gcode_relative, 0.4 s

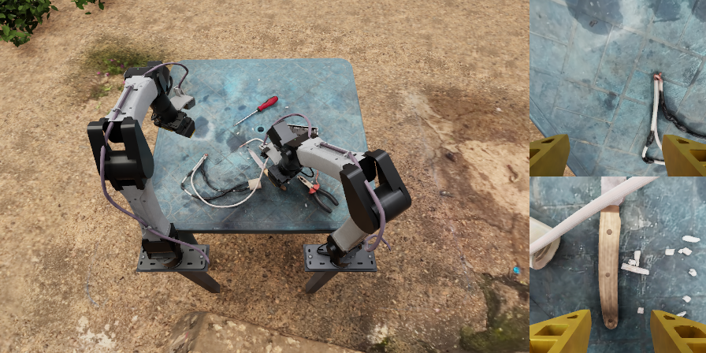R 255 -81 60, 20 17 -96, 67 -74 1, 37. L 384 251 133, 8 -10 -99, -43 -90 5, 60. Camera -192 -46 885, 47 2 -88, 0 -100 -2

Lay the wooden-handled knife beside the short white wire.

T1 G91 G1 X-0.2 Y1.3 Z-2.2 A0.0 B0.1 C0.0 S36.4
T2 G91 G1 X-0.1 Y2.7 Z0.5 A0.0 B0.1 C0.5 S60.5
